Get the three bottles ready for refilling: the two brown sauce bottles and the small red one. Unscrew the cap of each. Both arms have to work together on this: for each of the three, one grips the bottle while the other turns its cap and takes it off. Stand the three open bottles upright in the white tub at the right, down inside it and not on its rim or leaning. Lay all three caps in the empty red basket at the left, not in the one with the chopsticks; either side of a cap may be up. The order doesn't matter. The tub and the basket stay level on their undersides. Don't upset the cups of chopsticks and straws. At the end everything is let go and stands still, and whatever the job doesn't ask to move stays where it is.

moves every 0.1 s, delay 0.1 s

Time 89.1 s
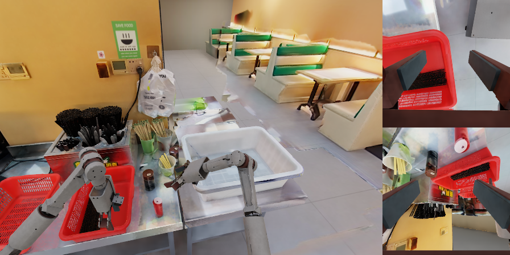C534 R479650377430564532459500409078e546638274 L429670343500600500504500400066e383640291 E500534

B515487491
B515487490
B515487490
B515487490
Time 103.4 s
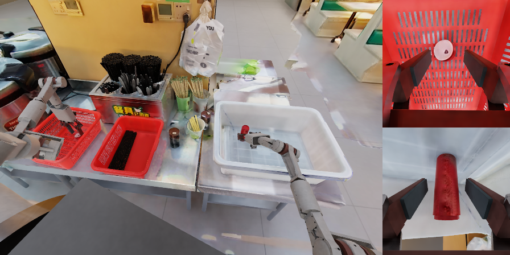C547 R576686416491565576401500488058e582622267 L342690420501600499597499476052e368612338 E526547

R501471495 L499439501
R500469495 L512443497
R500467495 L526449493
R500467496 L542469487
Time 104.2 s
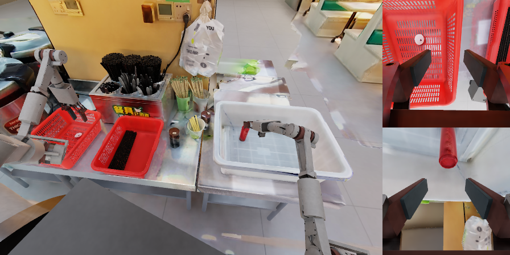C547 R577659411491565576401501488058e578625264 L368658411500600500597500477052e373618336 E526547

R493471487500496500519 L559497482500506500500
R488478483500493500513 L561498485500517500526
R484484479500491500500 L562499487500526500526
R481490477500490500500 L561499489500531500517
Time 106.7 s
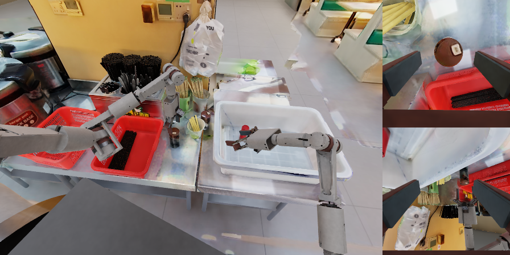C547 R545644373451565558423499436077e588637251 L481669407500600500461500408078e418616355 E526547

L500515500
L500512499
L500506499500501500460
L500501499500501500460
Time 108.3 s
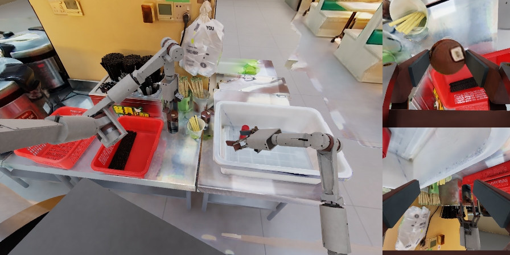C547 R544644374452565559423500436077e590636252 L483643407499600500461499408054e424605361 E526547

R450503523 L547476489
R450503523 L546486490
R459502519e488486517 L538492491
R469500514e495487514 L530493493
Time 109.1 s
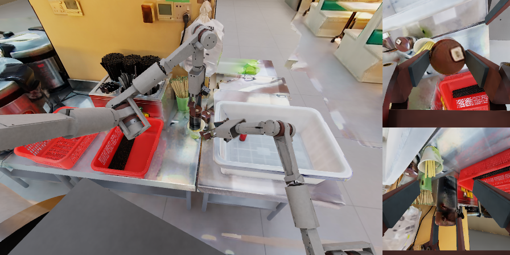C547 R519646387452565559423501436077e579627262 L508632401500600500460499408054e445596362 E526547

hold
R487500516
R474500532
R474498529
R479498522
R484498517
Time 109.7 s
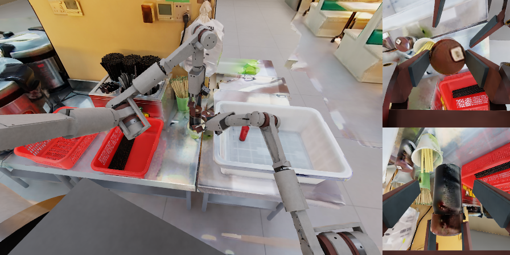C547 R511647397452565559423500436077e575620269 L508633401500600500460499408054e445596362 E526547

R487498514e499483513
R494499507500500500460e504490508
R500499501500500499460
R500499499500500500460
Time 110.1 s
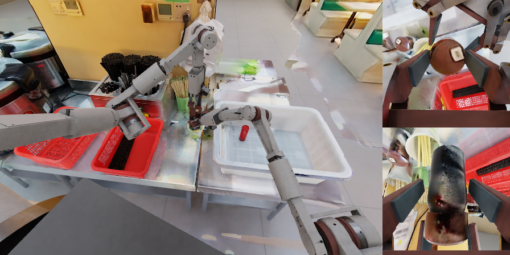C547 R506646402452565559423500436059e573614274 L508633401500600500460499408054e445596362 E526547

R500500500500500500460
R500500500500500500460
R500500500500499500460
L501500500500485500490
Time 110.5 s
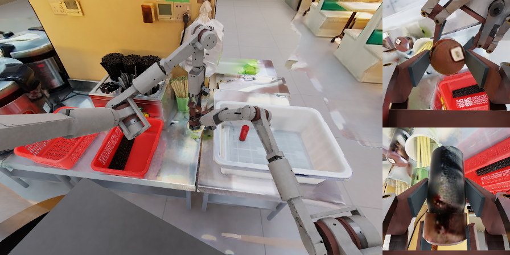C547 R506646402451565558423500436051e573614274 L508633400499600499460499408054e445597362 E526547

L500500500500471500490
L501500500500458500490
L501499500500451500490
L502499499500451499490
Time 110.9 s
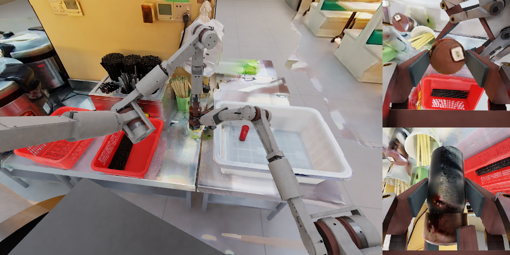C547 R506646402451565559424501436051e573614274 L507632401499600500510500401054e449599359 E526547

L502500499500452499490
L502500498499451500490
L502499498499451500490
L502497499500456499490
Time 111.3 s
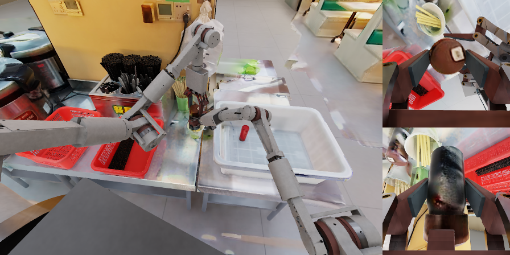C547 R506646402451565558423500436051e573614274 L507632401499600500578500438054e458603353 E526547

L502496499500460499490
L502494499500475500490
L502492499500489500490
L501494500500495500490e497496504
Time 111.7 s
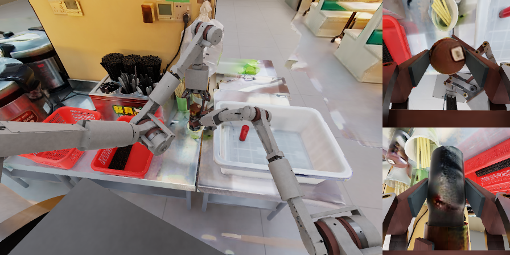C547 R506647402451565558424500436051e573614274 L507630401500600500598500482054e464603349 E526547

L500498500e494498505
hold
hold
hold
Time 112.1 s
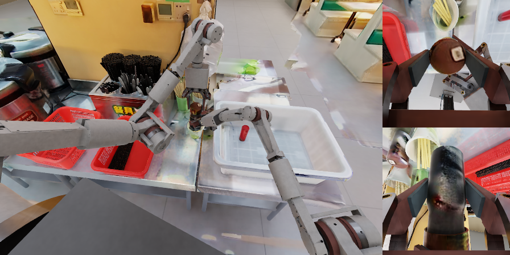C547 R507647402451566558424500435051e574614274 L508629401500600499599500485054e463602350 E526547

L500491500
L500482500
R515496501 L478491502
R530494503 L455502503
R540493505 L446518499500502500490e459529502
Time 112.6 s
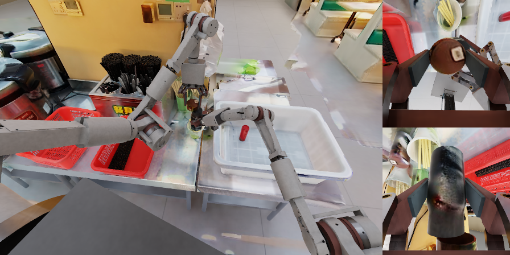C547 R510646401451566557424500435051e576614274 L501625401500600500599500485054e460603351 E526547

R545492505500502500490 L444528495e454536496
R547493506500504500490 L443535492500502500490
R547494506500505500490 L446538490500503500490
R547497506500507500490 L445538489499503501490
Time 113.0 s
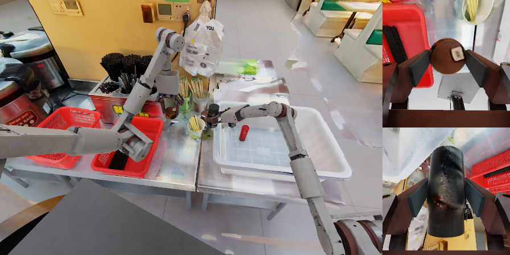C547 R529643404453566559422500438050e585615274 L477637399500600500598500481054e442617349 E526547

R547499506501510500490 L444537490499503500490
R547501505500511500490 L441528495
R547502505500512500490 L437521499500501501490
R547502505500513500490 L435512504
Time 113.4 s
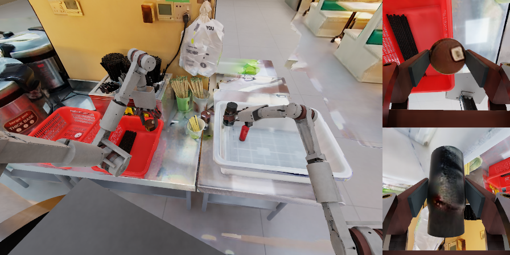C547 R549643406463566566413500451050e593618271 L453651396500600499597500477054e421629342 E526547

R546502504500512500490 L434506507
R546502505500512500490e498506494 L434503509
R547503505500512500490e492506495 L434503509
R545502505500512500490 L434502510e464495493
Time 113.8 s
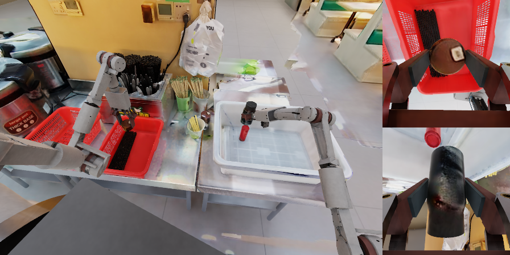C547 R571644409477566572405501469050e596621268 L425653399500600500597500476054e402629338 E526547

R545501504500513500490 L433502510e465493493
R545501504500512500490 L434503509
R546502505500512500490e489499501 L434503508
R543510505500512500490e482501500 L434503506
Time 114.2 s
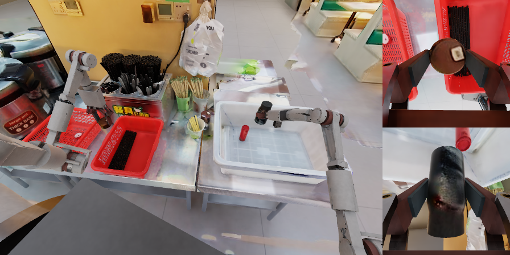C547 R591645411491566575401501487050e597622267 L396654404500600500597500476054e386626335 E526547

R536519504500511502490 L434504504
R525532502500507500490 L434505502
R512543500e486506494 L434506500
R505547499e483506495 L434507500
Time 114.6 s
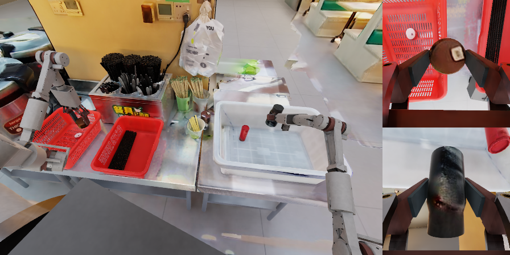C547 R605654413501565576400502500050e593623267 L368657405500600500597500476054e371621331 E526547

R498546499 L434507500
R498542499 L444523499
R500538499 L454539499
R500531499 L475550498
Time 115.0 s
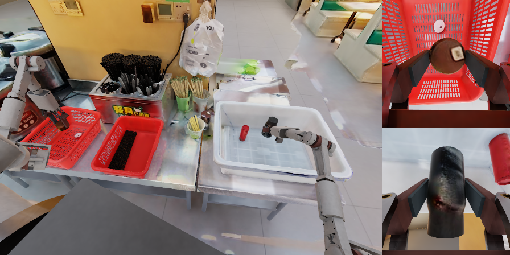C547 R604674413501565576400501500050e590625264 L342664406500600501597500476054e362616327 E526547

R500526499e495499501 L493556498
R500520499e494498502 L501548498
R498516499 L501538497
R499513500 L501528498
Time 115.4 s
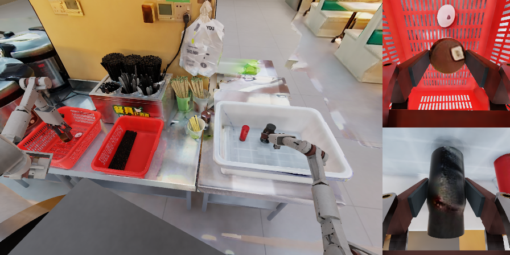C547 R605684412501565576400501500050e589625264 L338685406500600500597500477054e363620324 E526547

R500511500 L501521498
R500508500 L500516500
R500506500 L500512499
R500503500 L500505499
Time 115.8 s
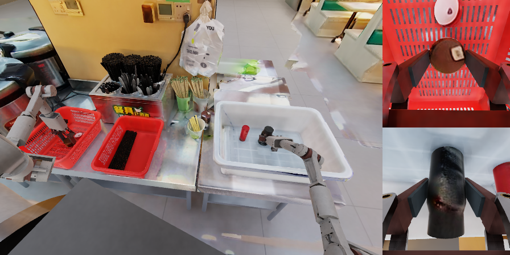C547 R604688413500565576400500500050e589625265 L338694406500600500597500477054e364622323 E526547

hold
hold
hold
R500500500500501500524 L501500500500500500514
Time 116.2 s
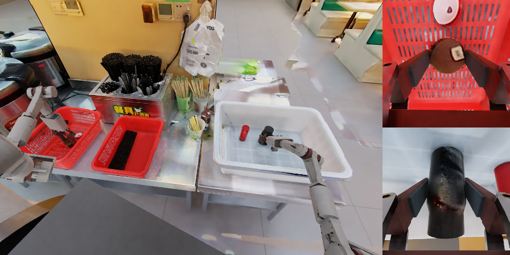C547 R604688413501565576400501500050e590624265 L338695406500600500597500477054e364622323 E526547

R500500500500501500524 L500500500500500500514
R500499500500500500520 L500500500500500500512
R500500500500500500506
hold
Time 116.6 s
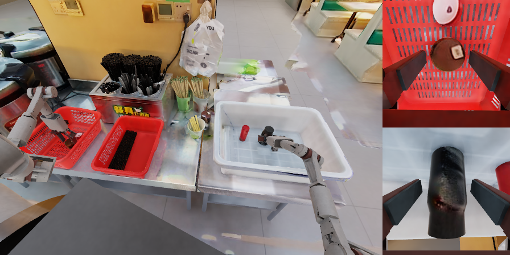C547 R605688413501565576400501501072e589625265 L338695406500600500597500477066e364622323 E526547

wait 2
R500487498 L500477500
R500474496 L500453500
R500465495 L499441502
R499462494 L500437502
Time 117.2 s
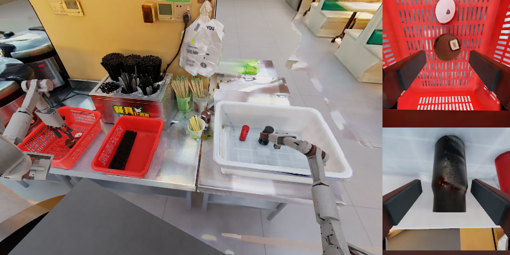C547 R606681412502565576400501502073e588626264 L338683405500600499597500477066e363620324 E526547

R500460494 L517443503
R500460494 L533451502
R499459494 L549471501
R498459494e489495504 L560488501
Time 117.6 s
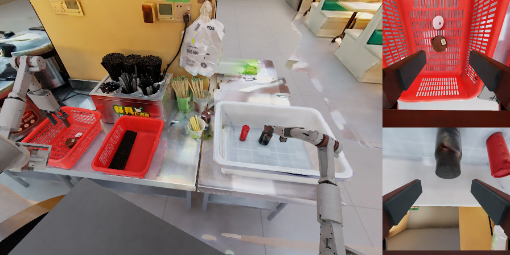C547 R605664409501565576400501502073e585627262 L348660405499600499597500478066e363617328 E526547

R491463490500497500505e487497502 L564495500
R483466486500495501505 L565495500
R476476483501494500500 L565496499500506499512
R469487481501492500500 L565496498500512499512
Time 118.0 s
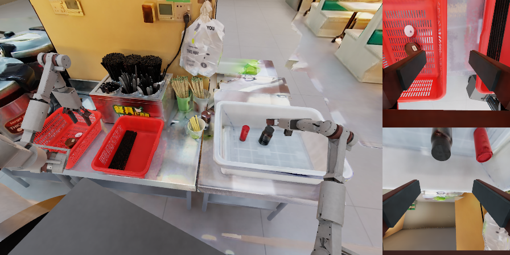C547 R601649403498565576400501497076e581627262 L376658405500600499597500476068e374623332 E526547

R466494479500491500500 L564497495501524500508
R465498479500491500500 L564498493501535500500
R465499479500491500500e502513485 L563499491500539500500
R465499478500490500500e507513486 L563499491500542500500
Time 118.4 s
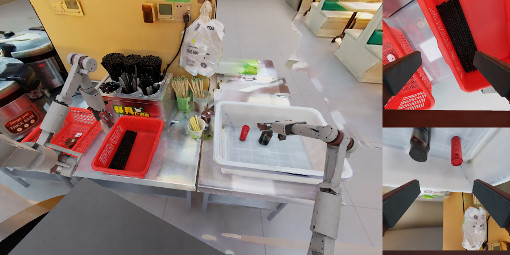C547 R585646394487564575402500482076e576631257 L403657402500600500579500439077e381625335 E526547

R467499478500490499500 L563499491500542500500
R467499479500491500500 L563499491500541500500e519496516
R465499479500491500500 L563499490500541500500e523495517
R465499479500491500500e508509489 L564499490500541500500
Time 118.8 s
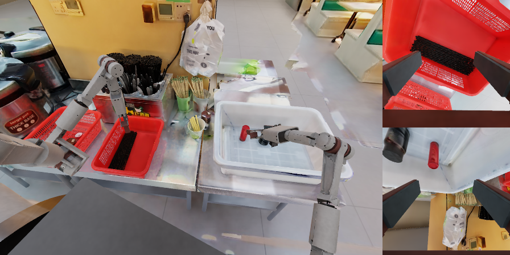C547 R571646385476565573405501468076e576636251 L431657398499600499525500403077e388623341 E526547

R465499479500490500500e513509490 L563499491500542500500
R468500478499490499500 L562498491500542500500
R466499478499491500500 L562499497500543500500
R465497479500491500500 L563500503500544500500
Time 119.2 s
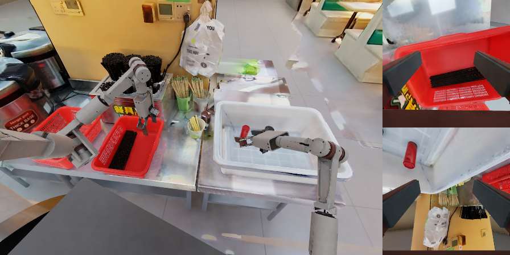C547 R555645375466565568411500455076e577639247 L459657395499600500460500408077e399618350 E526547

R465498479500491500500e509506492 L555501521501545500500
R465498479500491500500e513506493 L548503537501547500500
R471501481500491499500 L545504544500546501500
R473499483500492500500 L545504545500545501500
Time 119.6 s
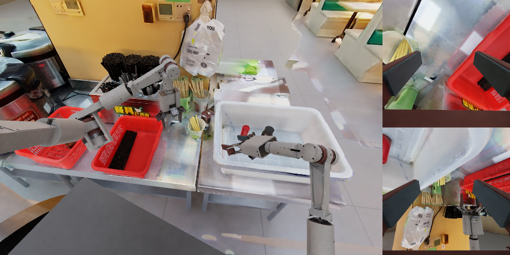C547 R540644366456565562418500443076e578641244 L482659406499600500409499459077e414606361 E526547

R477499485500494500500 L540505540500536500500
R480499488500495500500e509502498 L535507535500526500500
R483499490500495500500e514501500 L526509526501513500500
R488500492500496499500 L519510517500503500500
